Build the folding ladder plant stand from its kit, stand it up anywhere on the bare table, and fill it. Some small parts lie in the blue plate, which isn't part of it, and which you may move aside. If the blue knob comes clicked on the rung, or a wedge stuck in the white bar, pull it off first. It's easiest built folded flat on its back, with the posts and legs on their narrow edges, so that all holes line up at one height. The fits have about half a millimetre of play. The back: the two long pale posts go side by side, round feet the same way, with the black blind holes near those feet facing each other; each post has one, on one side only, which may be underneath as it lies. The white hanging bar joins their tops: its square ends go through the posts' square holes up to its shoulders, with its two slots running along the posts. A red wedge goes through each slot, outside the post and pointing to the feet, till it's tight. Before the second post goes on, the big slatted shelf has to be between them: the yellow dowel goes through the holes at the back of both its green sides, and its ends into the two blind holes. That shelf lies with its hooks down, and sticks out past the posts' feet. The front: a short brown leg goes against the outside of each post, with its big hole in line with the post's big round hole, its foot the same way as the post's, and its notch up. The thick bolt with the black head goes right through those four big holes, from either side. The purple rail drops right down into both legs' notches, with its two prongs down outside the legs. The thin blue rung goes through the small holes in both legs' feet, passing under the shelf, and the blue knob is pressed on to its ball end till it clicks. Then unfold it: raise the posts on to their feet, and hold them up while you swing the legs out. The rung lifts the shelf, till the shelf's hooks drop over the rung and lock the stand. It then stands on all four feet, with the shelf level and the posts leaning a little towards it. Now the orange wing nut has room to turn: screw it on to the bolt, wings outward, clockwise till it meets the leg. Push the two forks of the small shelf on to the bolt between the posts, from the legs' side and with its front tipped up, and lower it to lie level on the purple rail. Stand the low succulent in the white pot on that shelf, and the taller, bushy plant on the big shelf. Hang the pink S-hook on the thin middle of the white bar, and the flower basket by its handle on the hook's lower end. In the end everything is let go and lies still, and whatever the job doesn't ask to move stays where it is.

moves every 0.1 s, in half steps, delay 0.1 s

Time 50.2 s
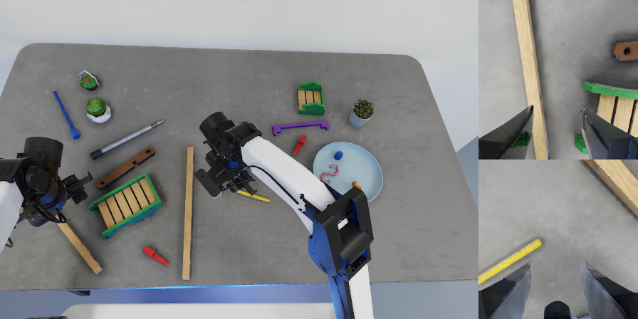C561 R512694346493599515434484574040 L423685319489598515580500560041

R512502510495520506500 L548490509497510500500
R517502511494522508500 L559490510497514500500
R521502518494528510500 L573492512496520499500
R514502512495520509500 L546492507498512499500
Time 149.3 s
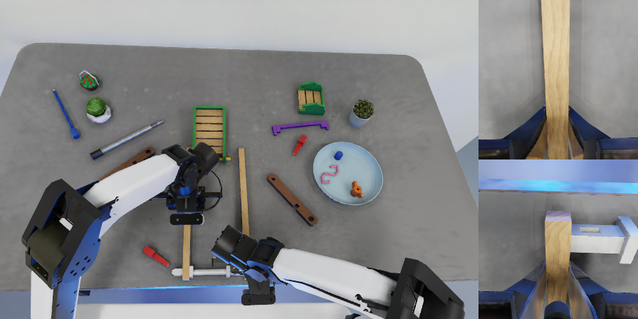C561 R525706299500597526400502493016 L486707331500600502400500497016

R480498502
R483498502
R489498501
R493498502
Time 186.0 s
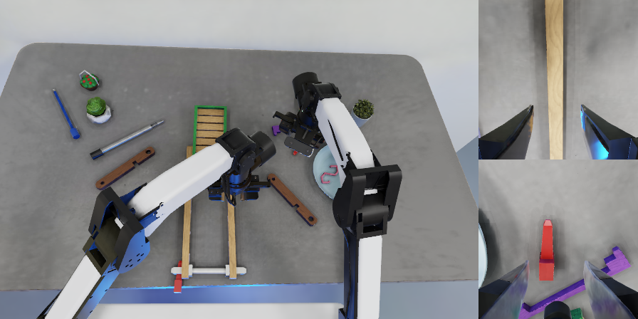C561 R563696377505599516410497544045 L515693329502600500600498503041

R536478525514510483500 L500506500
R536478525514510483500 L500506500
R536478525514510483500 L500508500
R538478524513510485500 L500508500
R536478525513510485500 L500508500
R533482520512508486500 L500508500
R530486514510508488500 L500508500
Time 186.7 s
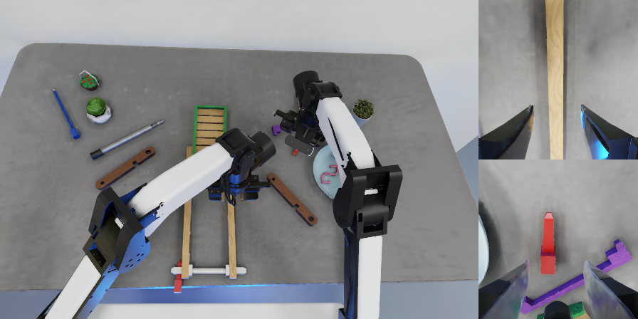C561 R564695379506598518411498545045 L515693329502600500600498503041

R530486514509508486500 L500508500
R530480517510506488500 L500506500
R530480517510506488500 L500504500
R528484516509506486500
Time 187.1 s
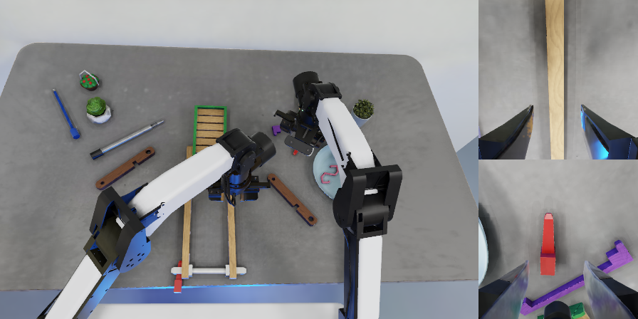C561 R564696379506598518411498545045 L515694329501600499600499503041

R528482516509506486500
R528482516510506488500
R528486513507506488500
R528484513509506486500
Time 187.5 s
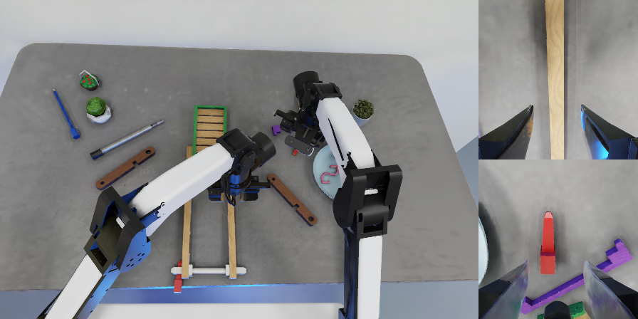C561 R564696379506598518411497545045 L515694329501600499600499503041

R530482514509506486500
R530484514509506486500
R527484515509506489500
R527484515510506488500
R530484514509506486500
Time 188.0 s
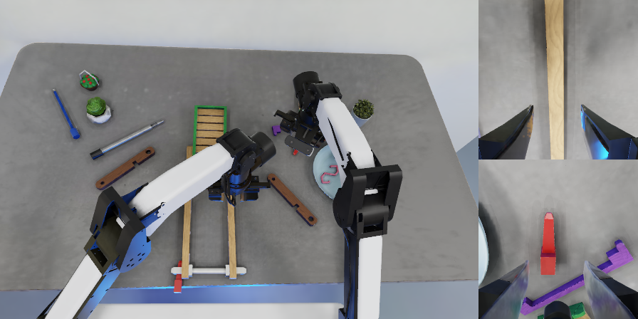C561 R564696379506598518411498545045 L515694329501600499600499503041

R528480516509506486500
R528478516510506488500
R528484513507506488500
R528484513509506486500
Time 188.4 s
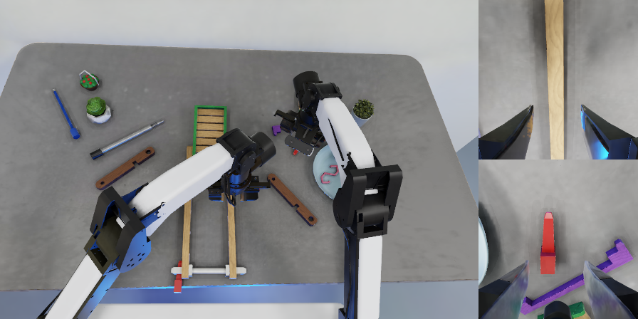C561 R564696379506598518411497545045 L515694329501600499600499503041

R528482516509506486500
R528484516509506486500
R528484516510506488500
R528488513507506488500
R528484513507506488500
R528482516509506486500
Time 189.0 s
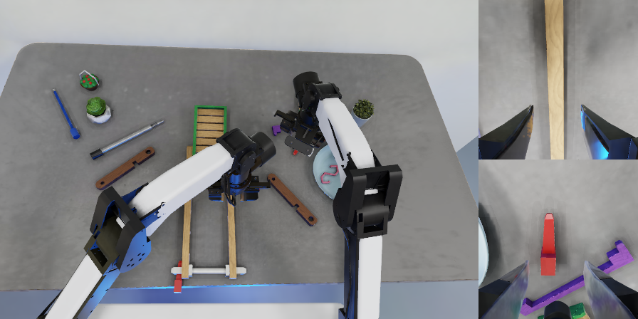C561 R564696379506598518411497545045 L515694329501600499600499502041

R530486514509506486500
R530486514509506486500
R528486513507506488500
R527484515509506486500
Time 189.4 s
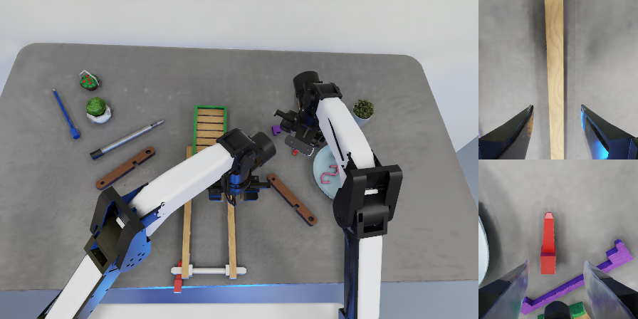C561 R564695379506598518411497545045 L515694329501600499600499502041

R530484514509506486500
R530486514509506486500
R527486515507506488500
R528484516509506489500
R530486514509506486500
R530488514509506486500
R528484516509506486500
R527484515510506488500
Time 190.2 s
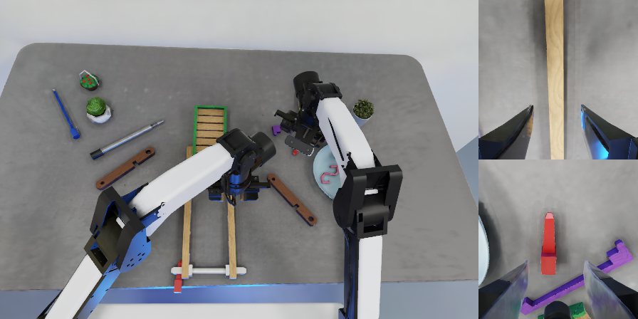C561 R564696379506598518411497545045 L515694329501600499600499502041

R527484515507506488500
R527484515507506488500
R528484516509506486500
R529490512507506488500
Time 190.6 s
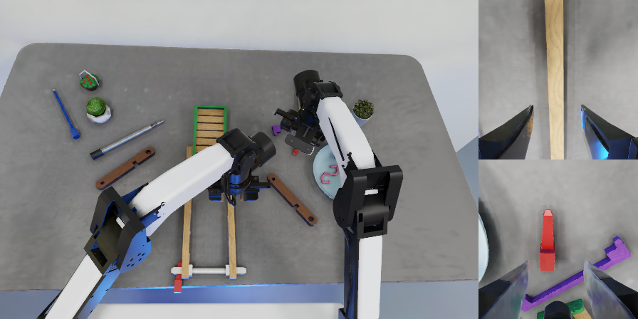C561 R564695379506598519411497545045 L515694329501600499600499502041

R528490513507506488500
R528486516509506486500
R528484516509506486500
R528486516509506486500
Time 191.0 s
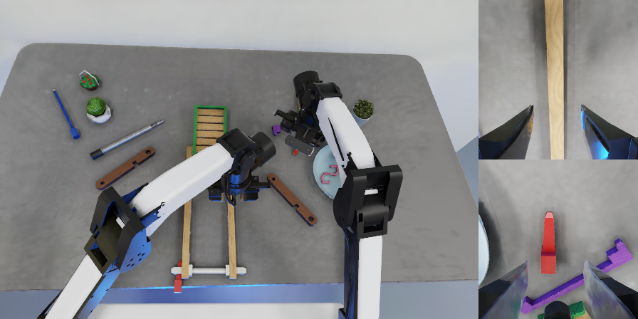C561 R564695379506598518411497545045 L515694329501600499600499502041

R528486513507506488500
R528488513507506488500
R537500521511508483500 L500516500
R548510527512510479500 L500532500
R553518534514512477500 L499542502
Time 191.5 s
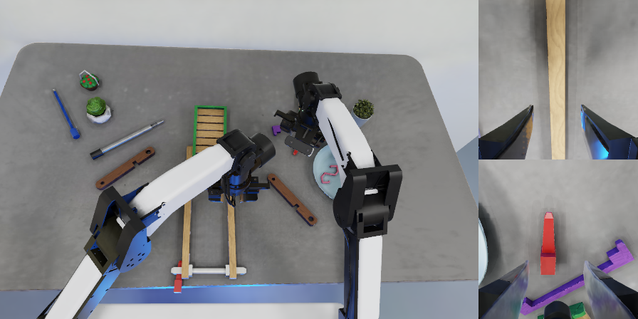C561 R564697379507598519411498546045 L514696329501600499600499502041

R554522535515512479500 L500540503
R547522529513510482500 L502534504
R539516528510508485500 L503528503
R533510525509508486500 L503524503
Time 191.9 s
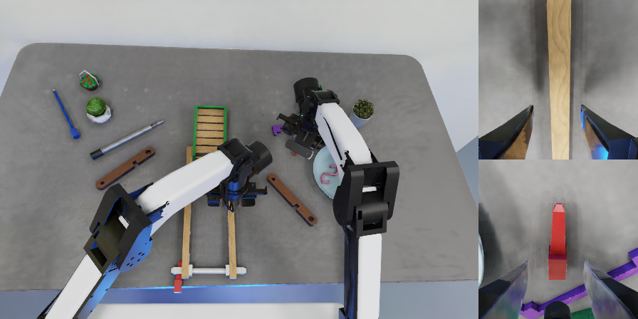C561 R568703382512597522412501548045 L514704329501600499600499503041

R533508523509506486500 L500524500
R533498520510506488491 L500514500
R531492516509506486491 L500506500
R530488514507506488494
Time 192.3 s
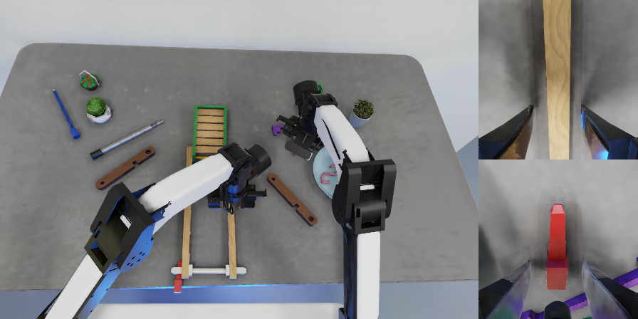C561 R569706383512597522412500548040 L514706329501600499600499503041

R528486516507506488500
R530486514509506486500
R531488513507506485500
R530488514507506488464
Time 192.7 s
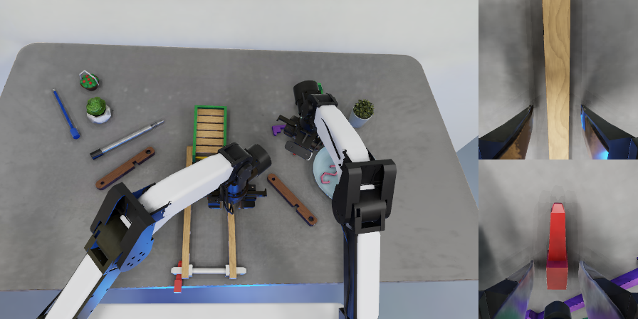C561 R569706383512597522412500548037 L514706329501600499600499503041

R528484516507506488463
R528486513507506488477
R529486512509506486485
R529488512509506486485
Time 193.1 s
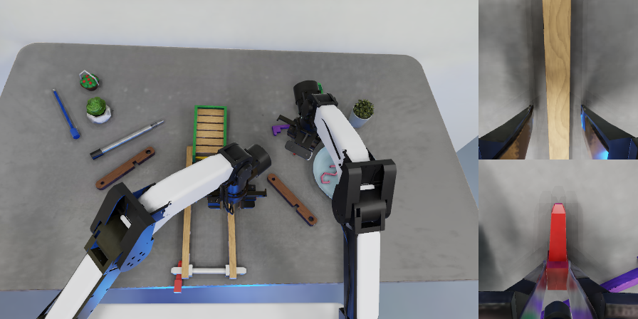C561 R569706383513597522412500548016 L514706329501600499600499503041

R530486514507506488485
R528472513506506487490
R528462513506506487490
R529460512506506487490
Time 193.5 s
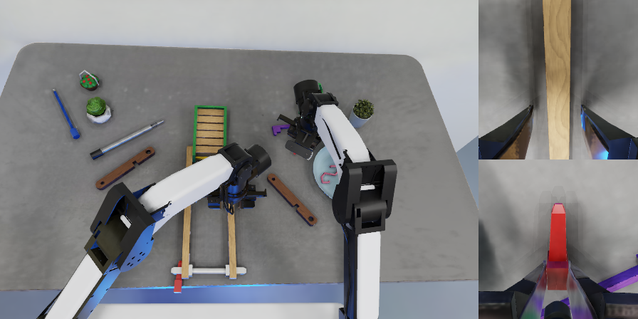C561 R569705383513597522412500548016 L514706329501600499600499503041

R528466510507506488490
R528468510507506488490
R528466513509506486490
R530460514509506486490
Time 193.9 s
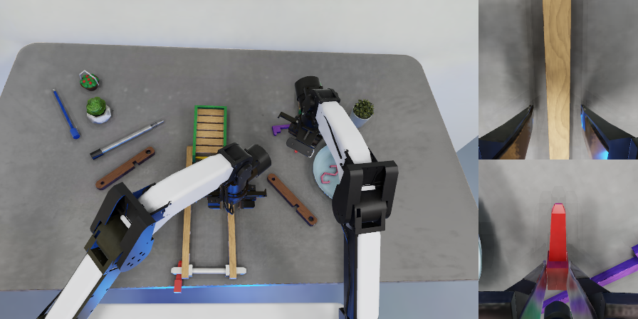C561 R569702383513597521412501548016 L514706329501600499600499503041

R528460513509506486490
R528462513507506488490
R529470512507506488490
R528476513509506486490 L500502500500500500494
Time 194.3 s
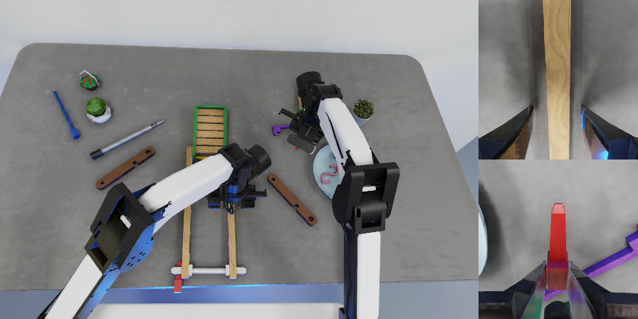C561 R569698383513597522412501548016 L514706329501600499600499503041

R529482512509506486490 L500502500500500500494
R528482510509506486490
R528480513509506486490
R528476516510506488490
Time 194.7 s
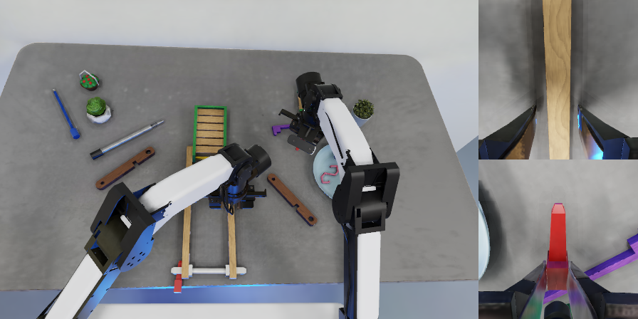C561 R569699383513597521412501548016 L514707329501600499600499503036

R528476516510506488490
R527478515510506488490
R528478516510506488490
R528478516510506488490
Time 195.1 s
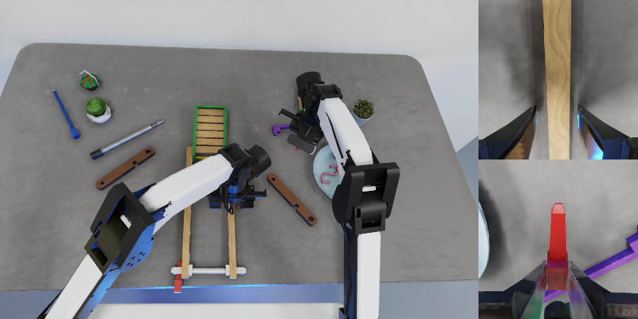C561 R569699383513597521412501548016 L514707329501600499600499503036

R528478516510506488490
R528478516510506488490
R528478516510506488490
R528478516510506488490
R524480512509506489490
R515488507504504493490
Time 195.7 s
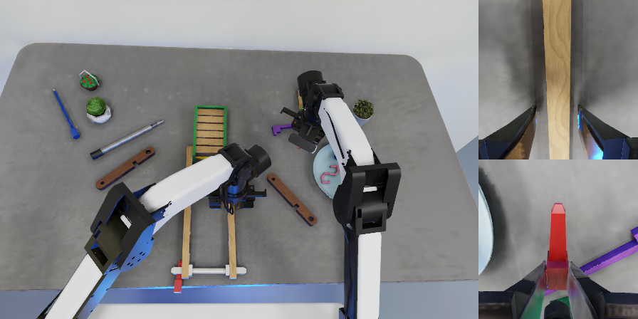C561 R571697384516596523413503549016 L514707329501600499600499503036

R507494504
R504498501
R505504497
R506506499
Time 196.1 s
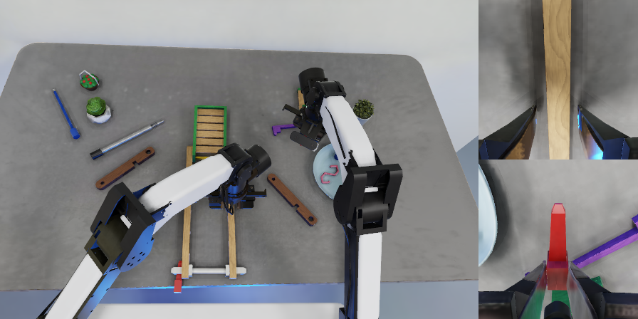C561 R572695385517595525413503550016 L514707329501600499600499503036

R506506499
R506506499
R506506499
R506506499
R506506499
R506506499
R506506499 L500500500500500500464
R504506498 L500500500500500500464
R501490480500508503490 L500500500500500500478
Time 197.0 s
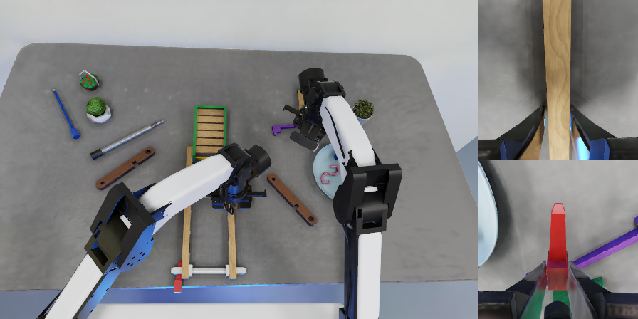C561 R572695385518595525413504550016 L514707329501600499600499502019

R500474463501514506490 L499502502500500500484
R497454448501520508490 L499502502500500500484
R495444444502522510490 L499502502500500500484
R492448438501522511490
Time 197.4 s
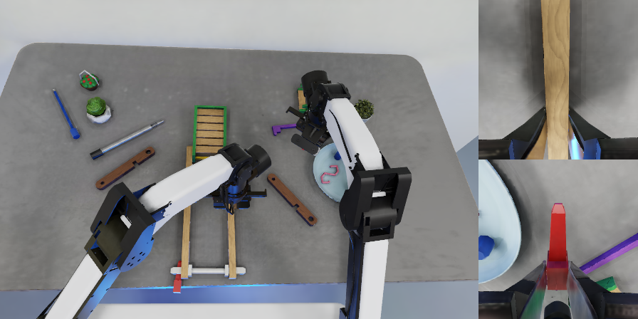C561 R573691377518596522418502558016 L514707329501600499600499502016

R490450437501522511490
R491450435500524513490
R490450434500524513490
R493466455499516510490
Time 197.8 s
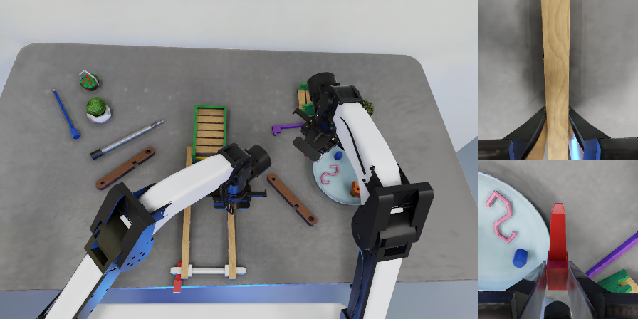C561 R572682366516597520427498569016 L514707329502600499600499502016

R490468453499518510490
R491468443498522512490
R488456430498526512490
R490468453499518510490
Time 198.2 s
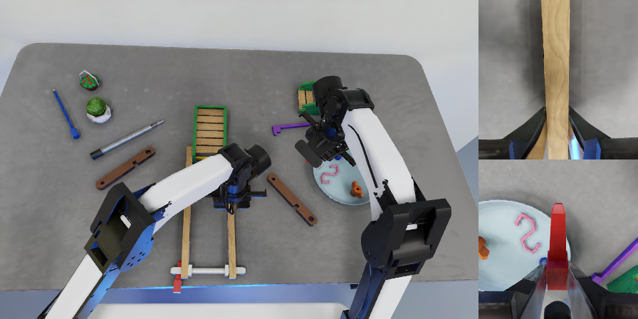C561 R571676356514598517437495577016 L514707329502600499600498502016

R490472450498520509490
R489470439497524510490
R488462427497526513490
R488464424497530513490
